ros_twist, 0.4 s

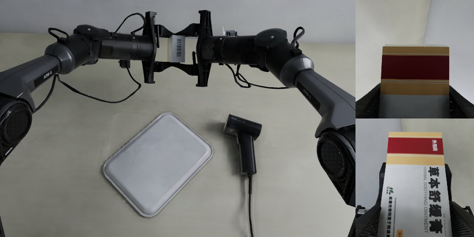R 478 19 222, 34 83 -44, -75 -4 -66, 63. L 505 31 193, 43 -77 -46, 74 2 67, 59. Camera 13 -21 704, 50 4 -87, 9 -100 0

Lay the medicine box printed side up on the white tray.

right_twist: {linear: {x: 0.000, y: 0.000, z: 0.004}, angular: {x: 0.02, y: 0.00, z: 0.02}}
right_gripper: {position: 0.048}
left_twist: {linear: {x: -0.001, y: 0.001, z: 0.000}, angular: {x: 0.00, y: 0.00, z: 0.00}}
left_gripper: {position: 0.054}
